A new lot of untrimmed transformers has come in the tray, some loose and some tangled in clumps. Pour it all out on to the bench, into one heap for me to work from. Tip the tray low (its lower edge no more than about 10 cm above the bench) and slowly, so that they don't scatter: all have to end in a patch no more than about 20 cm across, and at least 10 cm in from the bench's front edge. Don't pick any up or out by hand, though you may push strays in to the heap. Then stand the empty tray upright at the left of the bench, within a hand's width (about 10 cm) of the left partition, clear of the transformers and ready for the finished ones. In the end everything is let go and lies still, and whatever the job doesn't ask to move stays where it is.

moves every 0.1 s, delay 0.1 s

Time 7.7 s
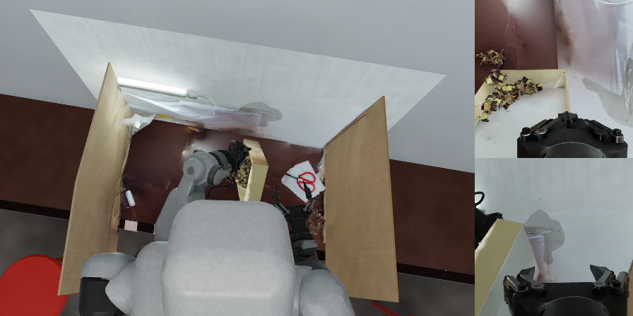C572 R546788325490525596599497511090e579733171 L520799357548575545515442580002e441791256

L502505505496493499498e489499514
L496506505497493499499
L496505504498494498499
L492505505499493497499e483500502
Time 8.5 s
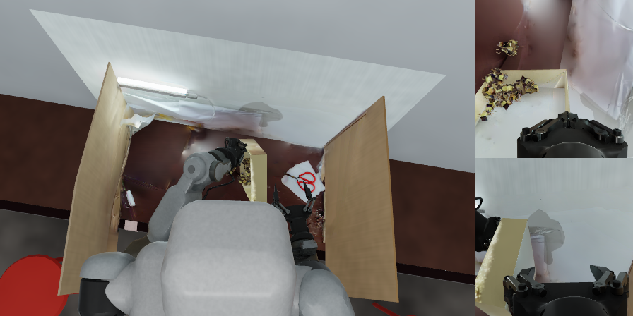C572 R546788325490525596599497511090e579733171 L515802361545574550495446584002e433790258

L483504501501492492498e477499482
L482504499502492492498
L484504498502491490499
L482505497503491490498
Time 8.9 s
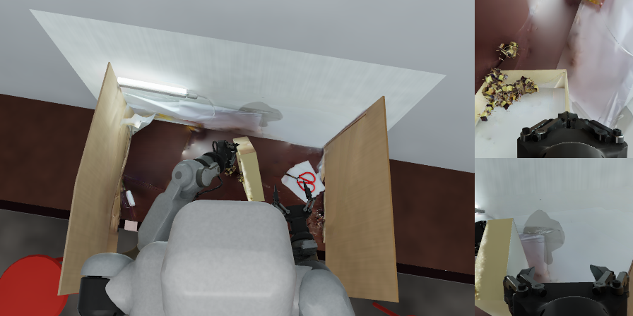C572 R546788325490525596599497511090e579733171 L507803362547566559475446581002e426790247

L483504496504491489499e488496465
L483504494504492489499e483493468
L481505494504493491499
L483504493504495491498
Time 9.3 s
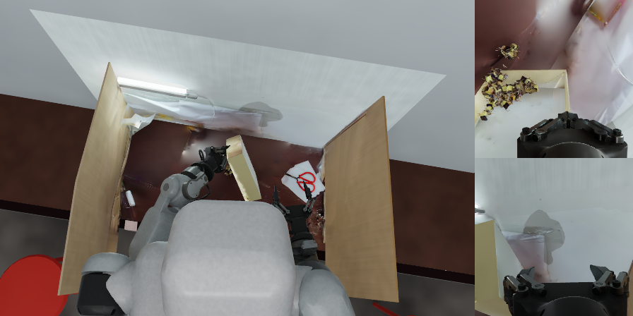C572 R546788325490525596599497511090e579733171 L499804361549554568457447573002e422788233

L484504492504496491499e484490473
L483504492504497491499e477489477
L483505491505499492498
L482507489504499492499
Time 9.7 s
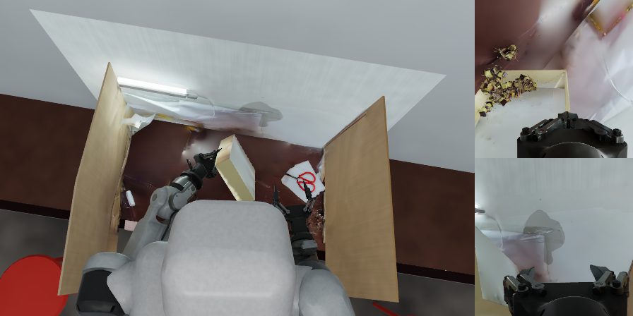C572 R546788325490525596599497511090e579733171 L494803359552544573448448568002e417785223

L481509489503499493499
L480509489503498494499
L479509488503498494499
L479509486503498494499
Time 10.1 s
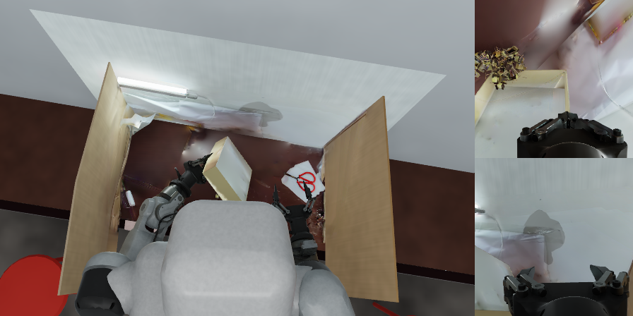C572 R546788325490525596599497511090e579733171 L486804355555533576442450564002e414780214

L478510487503498494499
L480510487502498494498
L480510488502497495498e507492482
L483509488502497496498e510493483
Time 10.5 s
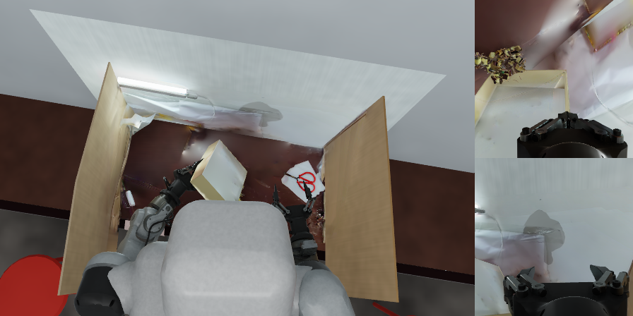C572 R546788325490525596599497511090e579733171 L477806350556523580435453559002e413776207

L484509489501497496499
L486507491501497497499
L489506492501497497498
L493502492501497497498
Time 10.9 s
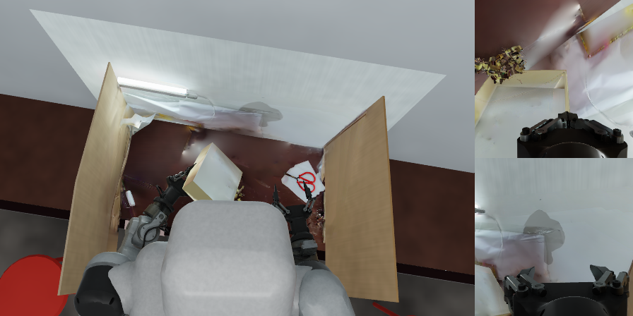C572 R546788325490525596599497511090e579733171 L472807348554518582431454556002e414774202

L494500493501498498498
L496497494501498498498
L497494496
L499490496501499498499
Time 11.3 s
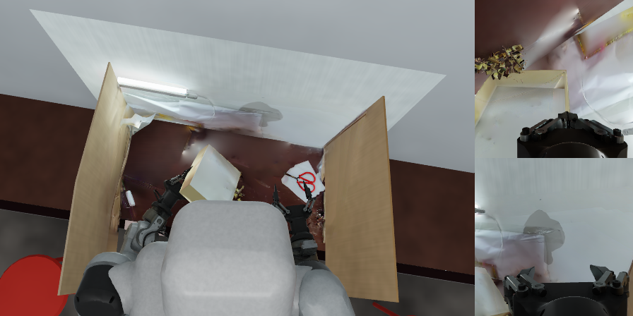C572 R546788325490525596599497511090e579733171 L470806345552516584428455553002e415772199

L499488497
L499486497501499499499
L499485497501499500499
L500487498
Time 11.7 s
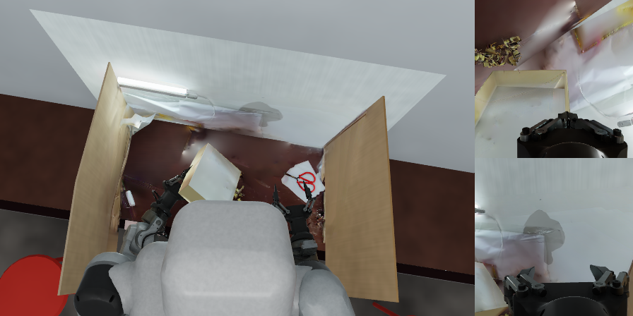C572 R546788325490525596599497511090e579733171 L470802345551515585427455552002e415770197

L500490498
L500495498
hold
hold
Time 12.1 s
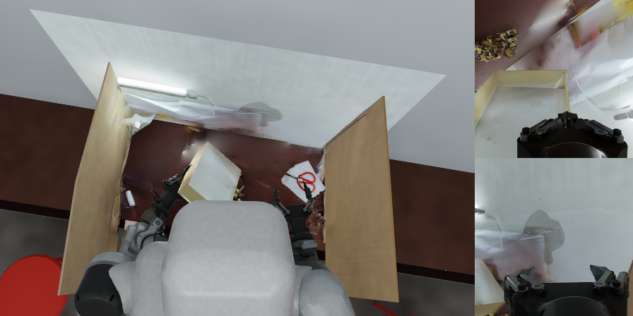C572 R546788325490525596599497511090e579733171 L470798344551514585427455551002e415769196

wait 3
L499496499502500502499
L498492498503501504499
L496484495505502507499
L495478493507502510499
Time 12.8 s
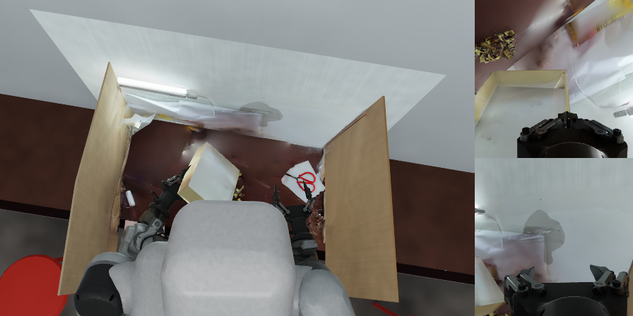C572 R546788325490525596599497511090e579733171 L469795343551514585431449551002e413768194

L495478492508502511498
L495479491509503512499
L495483490509502513499
L495485489508502514499
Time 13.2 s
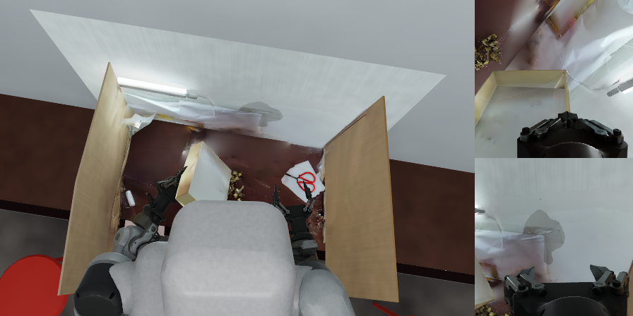C572 R546788325490525596599497511090e579733171 L467789340552512585441434546002e410764192

L496488489508502514498e488485491
L496489489509501514499
L497493488509501515498
L497494489509501516499
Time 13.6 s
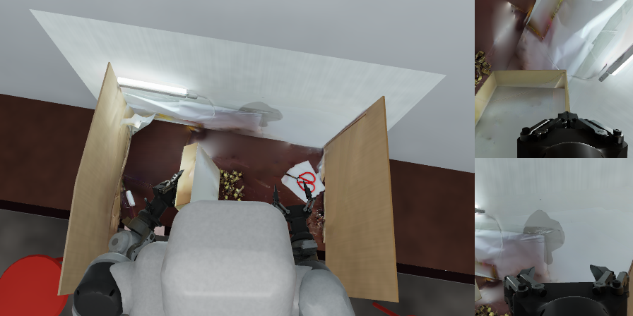C572 R546788325490525596599497511090e579733171 L465785335551512585458417537002e407758188

L496496489509501516499
L496497489509502515499
L497499490509502516498
L497499491509501516499
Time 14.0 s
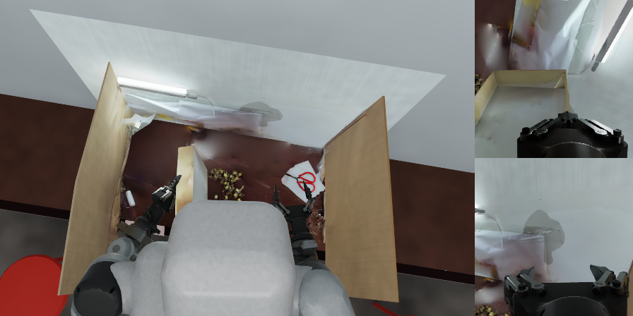C572 R546788325490525596599497511090e579733171 L463784331550512586480405525002e406753184

L496499491509500516499
L496499492509500516499
L496500493509501516498
L496500494509501516499
